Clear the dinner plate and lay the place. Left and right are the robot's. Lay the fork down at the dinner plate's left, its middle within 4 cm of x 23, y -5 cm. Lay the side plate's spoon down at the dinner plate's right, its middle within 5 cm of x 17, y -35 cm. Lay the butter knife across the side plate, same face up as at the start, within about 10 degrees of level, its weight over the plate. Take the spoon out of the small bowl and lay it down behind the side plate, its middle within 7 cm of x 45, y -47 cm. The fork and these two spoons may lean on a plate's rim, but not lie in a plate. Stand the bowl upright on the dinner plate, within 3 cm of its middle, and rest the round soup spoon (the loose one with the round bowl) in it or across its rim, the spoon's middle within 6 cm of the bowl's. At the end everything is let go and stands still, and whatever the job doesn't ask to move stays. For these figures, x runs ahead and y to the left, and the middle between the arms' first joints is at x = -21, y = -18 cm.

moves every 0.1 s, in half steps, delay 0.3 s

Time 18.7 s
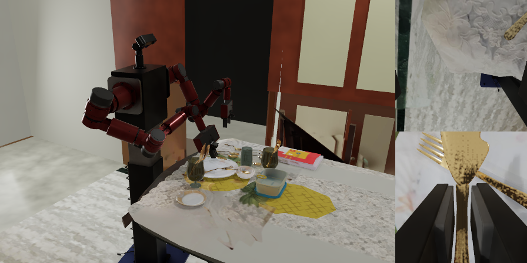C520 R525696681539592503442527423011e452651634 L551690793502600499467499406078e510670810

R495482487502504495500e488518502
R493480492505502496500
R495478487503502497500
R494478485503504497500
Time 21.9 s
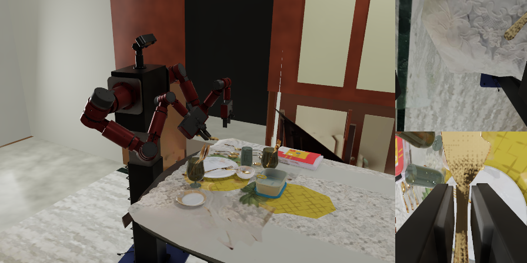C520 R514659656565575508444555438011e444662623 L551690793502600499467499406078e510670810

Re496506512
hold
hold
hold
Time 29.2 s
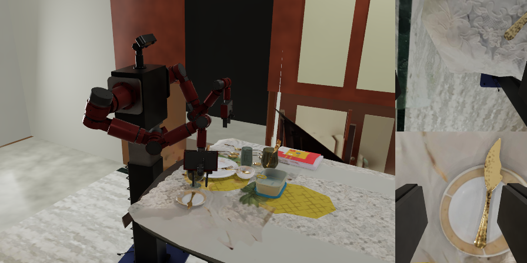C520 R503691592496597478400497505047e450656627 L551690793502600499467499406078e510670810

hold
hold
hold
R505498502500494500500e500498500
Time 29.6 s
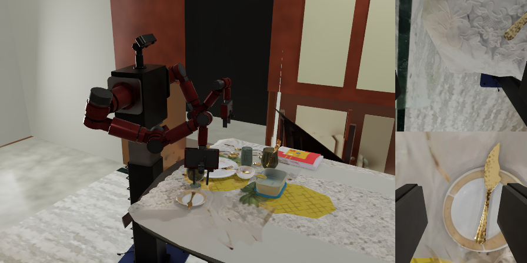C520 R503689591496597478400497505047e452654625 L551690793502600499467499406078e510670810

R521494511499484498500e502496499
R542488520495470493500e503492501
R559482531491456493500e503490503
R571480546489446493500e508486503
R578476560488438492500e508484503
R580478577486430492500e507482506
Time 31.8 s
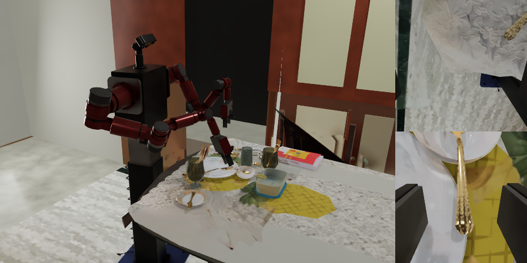C520 R542696658539591487525475407047e457641634 L551690793502600499467499406078e510670810

hold
R504512499498500501494
R509522496499502503494
R509524496501502502488
R504512499500500500488
R504516499500500500490
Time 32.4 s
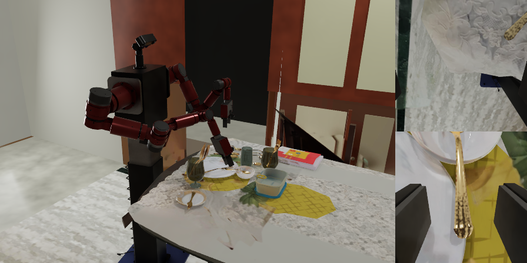C520 R543698657539591486525475407042e457641635 L551690793502600499467499406078e510670810

R510524498500500500493
R504516499
R502510499
R506514498
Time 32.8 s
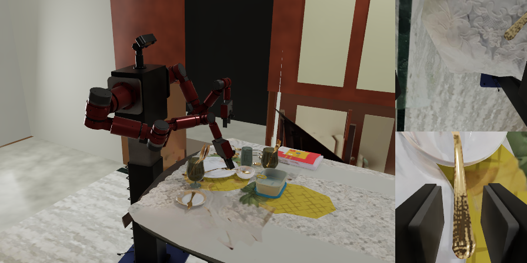C520 R545702657539591486525475406024e457641638 L551690793502600499467499406078e510670810

R503510501500500500494
R501506502500500500494
R500504500500500500490
R500502500500500500490
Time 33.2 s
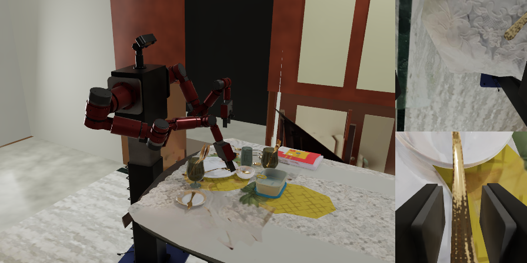C520 R546705656538591486525475406021e456640641 L551690793502600499467499406078e510670810

R500502500500500500493
R500500500500500500495
R500500500500500500495
R498490501501500502504
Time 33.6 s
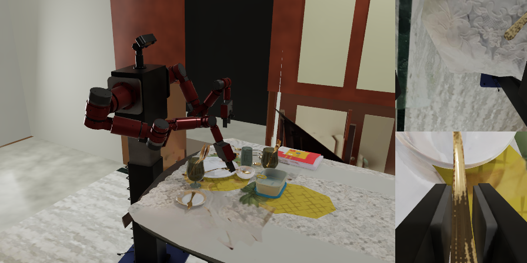C520 R546705656539591486525475407012e456640641 L551690793502600499467499406078e510670810

R498480501
R502484493506502500500
R502492482513504501500e507496450
R502490476515504501500e505498440
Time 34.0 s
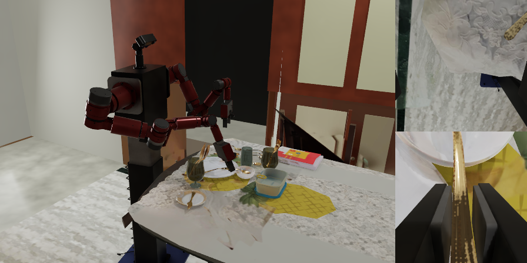C520 R546704656538592486525475406012e457640640 L551690793502600499467499406078e510670810

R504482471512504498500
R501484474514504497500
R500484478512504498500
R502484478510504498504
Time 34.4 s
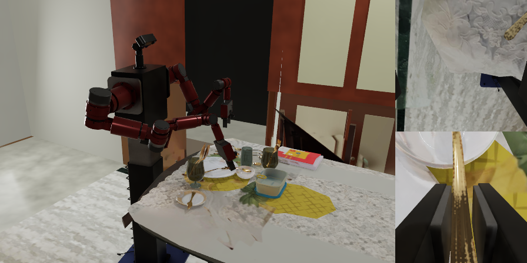C520 R546701653537593494524484404012e458639632 L551690793502600499467499406078e510670810

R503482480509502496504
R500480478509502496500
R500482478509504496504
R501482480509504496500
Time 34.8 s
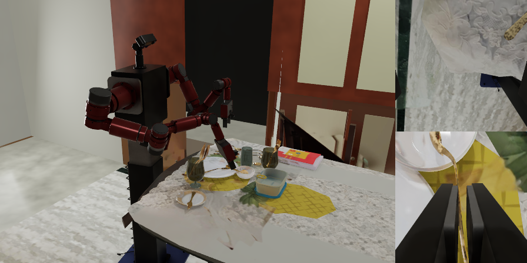C520 R546697649539592501521492403003e457640623 L551690793502600499467499406078e510670810

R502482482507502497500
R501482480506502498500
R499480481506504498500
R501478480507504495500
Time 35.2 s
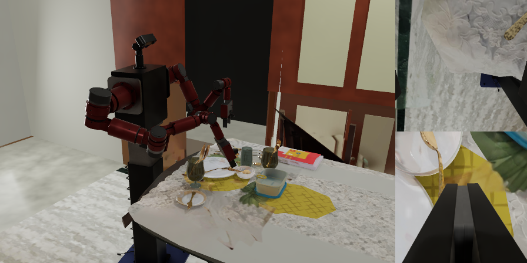C520 R547693645542591507520498402000e455641616 L551690793502600499467499406078e510670810

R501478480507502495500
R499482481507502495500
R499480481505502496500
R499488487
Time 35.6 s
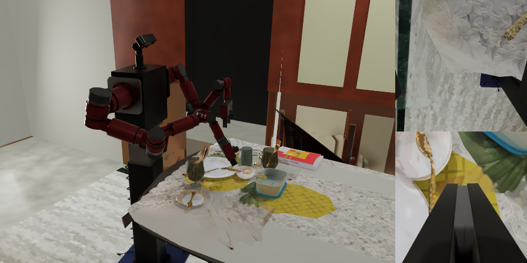C520 R547689641544589510518502402000e454641611 L551690793502600499467499406078e510670810

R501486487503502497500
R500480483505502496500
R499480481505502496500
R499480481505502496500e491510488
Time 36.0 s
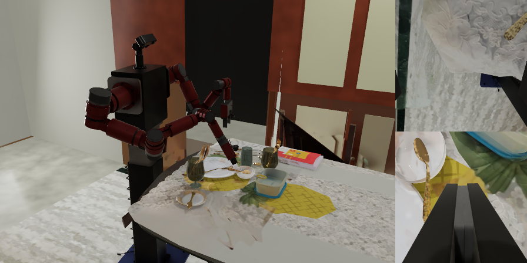C520 R547685638547588512517505402000e453642607 L551690793502600499467499406078e510670810

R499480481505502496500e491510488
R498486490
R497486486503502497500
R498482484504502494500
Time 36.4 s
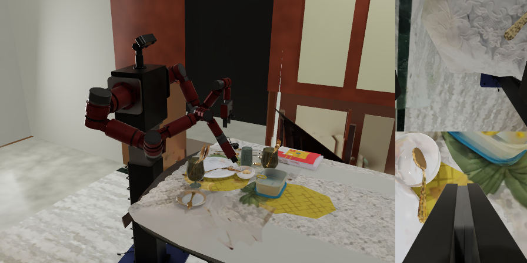C520 R547681634549586515516508402000e451642604 L551690793502600499467499406078e510670810

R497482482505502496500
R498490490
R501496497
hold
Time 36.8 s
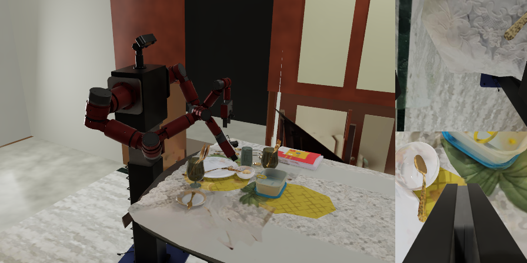C520 R546677631552584517515510402000e450643601 L551690793502600499467499406078e510670810

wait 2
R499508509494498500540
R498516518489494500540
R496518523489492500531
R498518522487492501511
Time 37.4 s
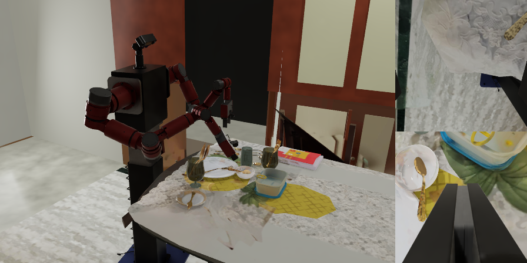C520 R546676631553584516515510402007e450643600 L551690793502600499467499406078e510670810

R499518520489494500500
R496518519491494499500
R495518521489494500500
R498518522487492501500
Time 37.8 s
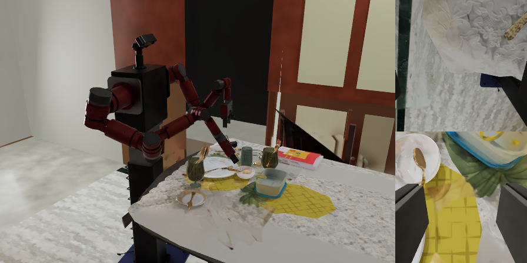C520 R546680635552585512520501402046e450644603 L551690793502600499467499406078e510670810

R498518522487492501500
R497516520490494502500
R497516520492494501500
R498516518491494499500
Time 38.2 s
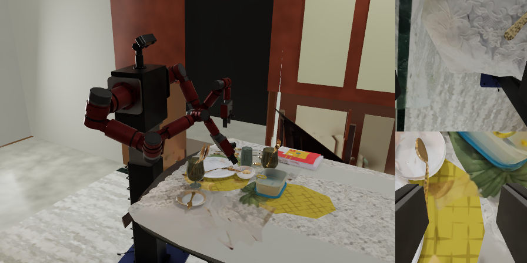C520 R545683639552585507525492404046e451645606 L551690793502600499467499406078e510670810

R498516518491494499500
R498514518492494501500
R497512516492494501500
R499510513492496501500
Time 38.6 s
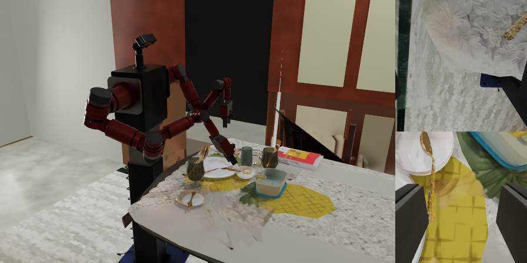C520 R545687643551586503530486406046e452645609 L551690793502600499467499406078e510670810

R497510510494498500500
R499508509496496500500
R499508509496496500500
R499508509496498500500
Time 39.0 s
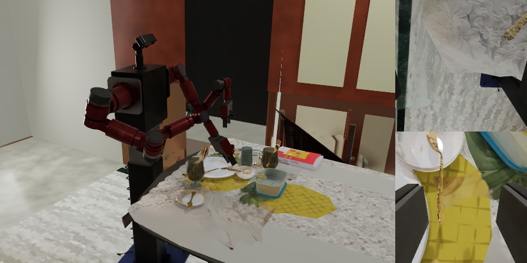C520 R544689646551586499533479408046e452645612 L551690793502600499467499406078e510670810

R497508510496498501500
R499506509496498501500e504492500
R498506507496498500500e504492499
R499504503
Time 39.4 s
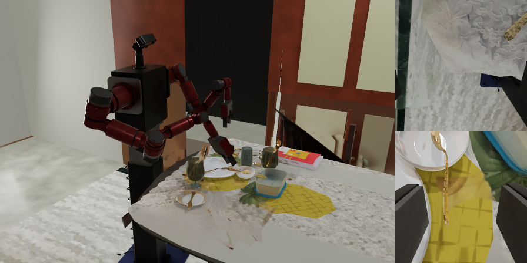C520 R544691647551586498535477409046e453646613 L551690793502600499467499406078e510670810

R500504504497498499500
R500504504
R500504504498498501500
R500504504
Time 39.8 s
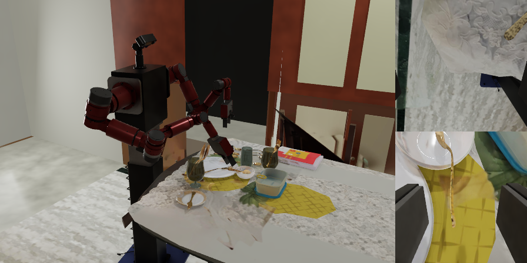C520 R544692649551586496536474410046e453645614 L551690793502600499467499406078e510670810

R500504504498498501500
R500504504
R500502504497498499500
R500502504
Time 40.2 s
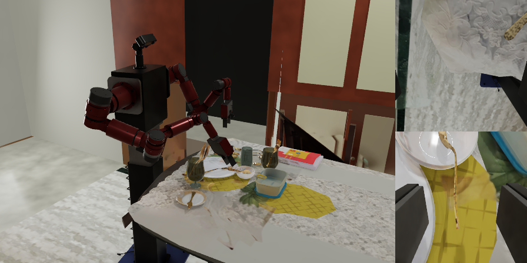C520 R544693650551586496538473411046e453645615 L551690793502600499467499406078e510670810

R500504504
R499504503498500501500
R499504503
R500504504498498501500
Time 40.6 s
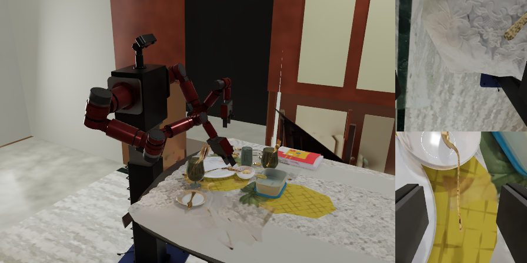C520 R544693650552586495539472412046e453645615 L551690793502600499467499406078e510670810

R500504504
hold
hold
hold
